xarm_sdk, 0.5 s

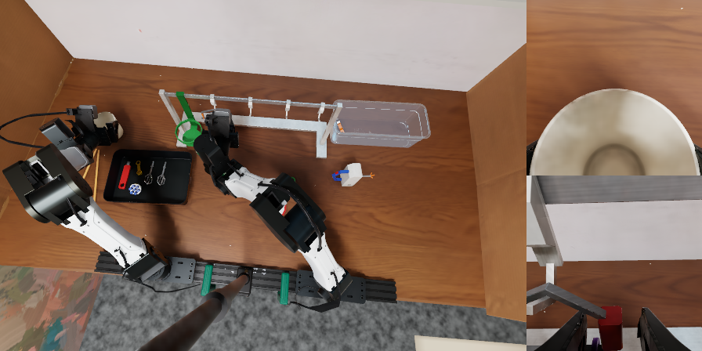R 453 110 165, 99 3 -16, 3 -100 -2, 30. L 441 533 75, 87 6 -50, 7 -100 0, 75. Camera 17 -44 871, 34 2 -94, 10 -100 1
right.set_servo_cartesian([452.6, 110.1, 165.3, -173.1, -80.8, -5.2])
right.set_gripper_position(269)
left.set_servo_cartesian([441.5, 533.4, 75.0, -179.7, -60.2, 3.9])
left.set_gripper_position(676)

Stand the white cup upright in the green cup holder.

right.set_servo_cartesian([452.5, 111.6, 163.8, -173.8, -80.5, -4.1])
right.set_gripper_position(236)
left.set_servo_cartesian([441.6, 533.4, 75.1, -179.8, -60.2, 4.0])
left.set_gripper_position(296)
